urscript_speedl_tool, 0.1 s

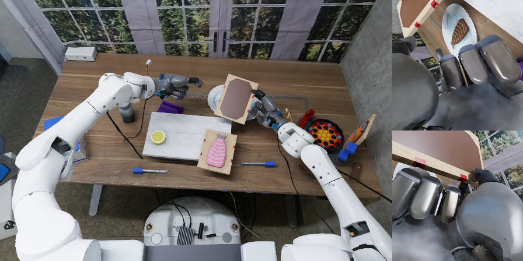R 233 777 632, -70 -23 67, -1 -94 -33, 8, tips -49 -152 232, -50 -168 231, -25 -143 134, -4 -144 128, 9 -151 122. L 23 758 642, 96 24 -17, -13 88 46, 35, tips -84 136 223, -82 179 223, -40 140 131, -21 144 128, -4 149 121. Camera 986, 1 86 50, 100 -1 0

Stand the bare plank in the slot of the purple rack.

speedl(in_tool([0.065, 0.048, 0.045, -0.29, 0.08, -0.07]), a=5) # right
rq_move(255) # right
set_thumb([0.000, 0.000, 0.000]) # right
set_index([0.000, 0.000, 0.000]) # right
set_middle([0.000, 0.000, 0.000]) # right
set_ring([0.000, 0.000, 0.000]) # right
set_little([0.000, 0.000, 0.000]) # right
speedl(in_tool([-0.026, -0.027, 0.036, -0.04, 0.09, 0.18]), a=5) # left
rq_move(154) # left
set_thumb([0.000, 0.000, 0.000]) # left
set_index([0.000, 0.000, 0.000]) # left
set_middle([0.000, 0.000, 0.000]) # left
set_ring([0.000, 0.000, 0.000]) # left
set_little([0.000, 0.000, 0.000]) # left
